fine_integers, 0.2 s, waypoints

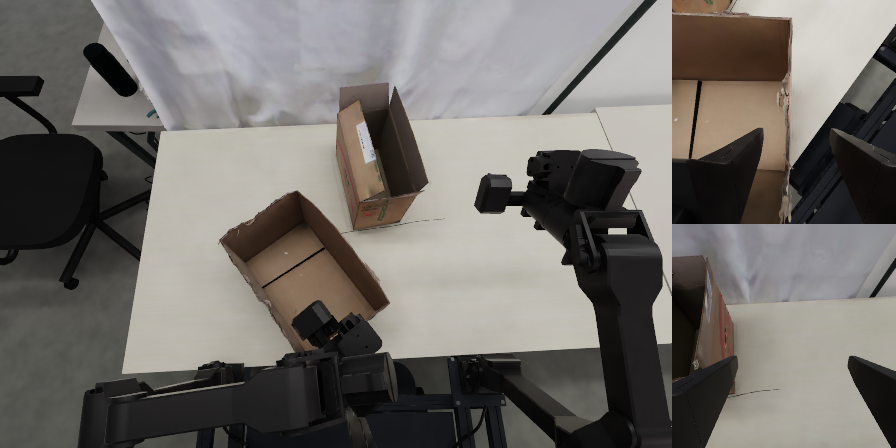R 354 -302 327, 78 -1 -62, -3 -100 -2, 86. L 79 8 216, 30 -29 -91, -79 -60 -7, 51. Camera 78 31 848, 35 -1 -94, -2 -100 0
35406,-30165,32710,-28237,487,-13614,8600,7921,780,21646,26304,-13291,6164,5135

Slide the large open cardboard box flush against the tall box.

35410,-30165,32717,-28234,487,-13618,8600,8183,941,20233,26243,-13359,6156,5955
